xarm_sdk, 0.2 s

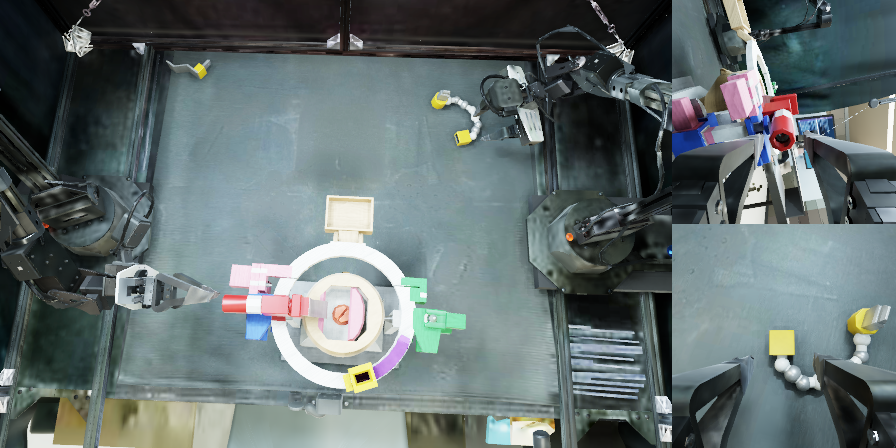R 228 -282 61, -7 60 -80, 96 26 10, 45. L -156 185 238, 1 -100 3, -19 3 98, 32. Camera -254 -10 1008, 27 1 -96, 4 -100 0
right.set_servo_cartesian([227.7, -281.6, 61.2, 172.7, -36.4, 109.2])
right.set_gripper_position(651)
left.set_servo_cartesian([-155.6, 185.1, 238.5, 88.0, -10.7, 1.0])
left.set_gripper_position(463)

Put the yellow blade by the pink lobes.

right.set_servo_cartesian([227.8, -281.6, 61.3, 172.6, -36.3, 109.2])
right.set_gripper_position(660)
left.set_servo_cartesian([-109.5, 188.8, 256.5, 88.1, -1.0, 12.3])
left.set_gripper_position(457)
